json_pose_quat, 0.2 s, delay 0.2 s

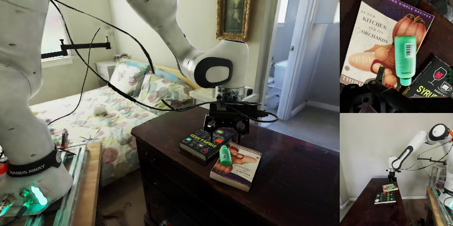R 592 -1 107, -2 0 -100, -91 42 2, 88. Camera 280 -536 520, 19 88 -43, 97 -24 -6
{"arm": {"position": [0.592, -0.001, 0.107], "rotation": [0.008, 0.537, -0.844, -0.006], "gripper": 0.088}}

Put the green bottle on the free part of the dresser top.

{"arm": {"position": [0.603, -0.002, 0.109], "rotation": [0.001, 0.545, -0.838, 0.000]}}
